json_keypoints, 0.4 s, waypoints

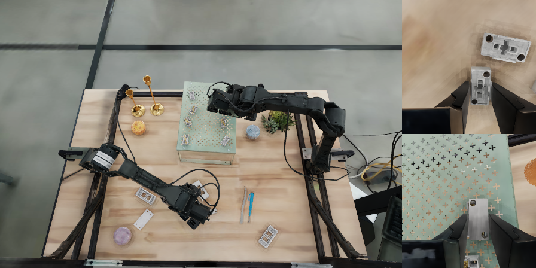R 188 -86 180, 50 14 -85, -12 -97 -23, 20. L -175 94 13, 2 3 -100, -68 -73 -3, 20. Camera -310 10 1022, 42 1 -91, 1 -100 -1
{"right": {"points": [128.0, -103.1, 282.3, 190.5, -66.6, 184.5, 185.7, -105.2, 175.2]}, "left": {"points": [-177.2, 90.9, 133.1, -188.9, 79.1, 12.5, -161.5, 108.7, 13.8]}}

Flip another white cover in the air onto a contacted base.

{"right": {"points": [127.8, -100.2, 280.1, 189.3, -72.8, 180.2, 186.9, -92.1, 175.5]}, "left": {"points": [-177.1, 91.2, 133.1, -182.0, 86.6, 12.9, -168.4, 101.3, 13.4]}}
